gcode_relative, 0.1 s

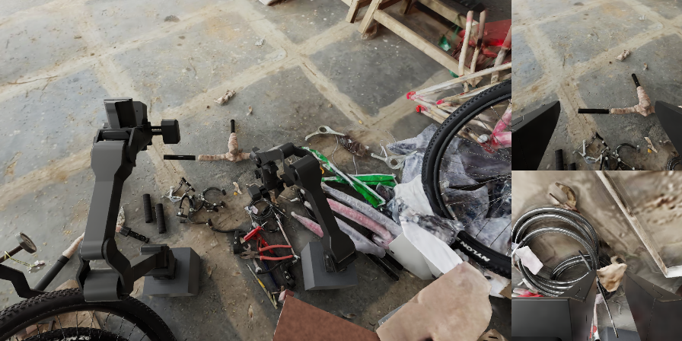R 287 -101 55, -31 -12 -94, 36 -93 0, 22. L 350 269 486, 77 1 -63, 0 -100 -1, 86. Camera -132 -4 1119, 46 -3 -89, -5 -100 1

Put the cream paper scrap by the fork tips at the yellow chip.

T1 G91 G1 X6.3 Y23.2 Z0.2 A0.2 B-0.1 C-3.1 S19.3
